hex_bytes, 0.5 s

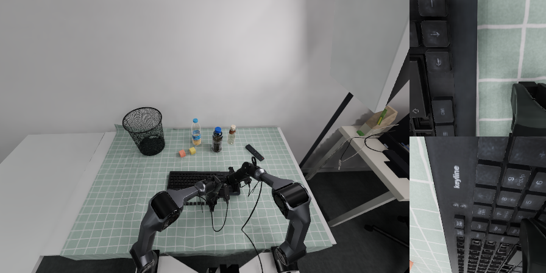R 122 879 431, -42 90 11, 9 17 -98, 0. L 30 896 328, -2 100 -2, -1 -2 -100, 13. Camera 918, 0 74 67, 100 0 0

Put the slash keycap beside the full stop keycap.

8008008007F97FD804FFF7FD7CA7257F280B803C02
